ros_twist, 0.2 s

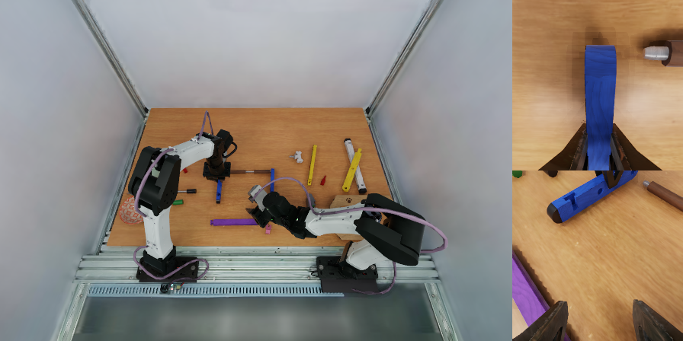R 207 17 65, 48 63 -61, 77 -64 -6, 45. L 336 153 28, -2 1 -100, 0 -100 -1, 14. Camera -107 4 858, 51 0 -86, 0 -100 0

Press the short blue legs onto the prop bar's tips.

right_twist: {linear: {x: 0.039, y: -0.057, z: -0.004}, angular: {x: -0.07, y: 0.06, z: -0.71}}
right_gripper: {position: 0.044}
left_twist: {linear: {x: -0.002, y: -0.005, z: 0.000}, angular: {x: 0.00, y: 0.00, z: 0.00}}
left_gripper: {position: 0.000}
